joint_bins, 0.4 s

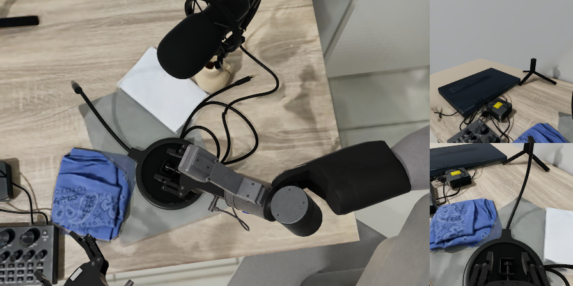R joints 1 17 -52 -106 31 22 -51, 423 -3 54, 87 12 -48, 14 -99 0, 43. L joints 22 9 -1 -119 -7 22 -6, 467 220 140, 95 -13 -28, -13 -99 0, 70. Camera 244 124 982, 14 -22 -97, -84 -54 0

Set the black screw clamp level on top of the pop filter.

106 151 131 73 130 146 111 255 128 128 128 128 128 128 128 255
